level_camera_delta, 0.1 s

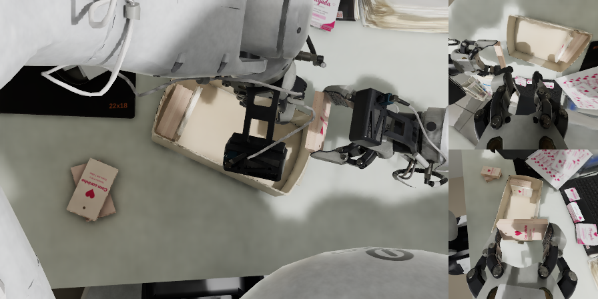R 291 724 183, -80 57 19, 20 -5 98, 91. L 189 654 194, 33 94 -7, -92 33 21, 36. Camera 876, 19 96 18, 98 -20 0

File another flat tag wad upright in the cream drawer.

R462491499502501523481 L500500500500500500500
